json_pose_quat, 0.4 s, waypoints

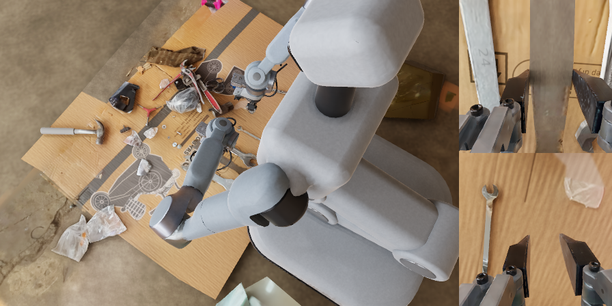R 243 -188 80, 0 0 -100, 23 -97 0, 27. L 254 52 51, 1 3 -100, 0 -100 -3, 35. Camera 16 368 1450, 15 -24 -96, -85 -53 0
{"right": {"position": [0.243, -0.188, 0.080], "rotation": [0.002, 0.993, 0.114, -0.002], "gripper": 0.027}, "left": {"position": [0.254, 0.052, 0.051], "rotation": [0.016, -1.000, -0.002, -0.006], "gripper": 0.035}}

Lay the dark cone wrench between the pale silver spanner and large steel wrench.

{"right": {"position": [0.241, -0.248, 0.080], "rotation": [0.010, 0.991, 0.136, 0.002], "gripper": 0.026}, "left": {"position": [0.252, 0.052, 0.017], "rotation": [0.020, -1.000, -0.002, -0.004], "gripper": 0.000}}
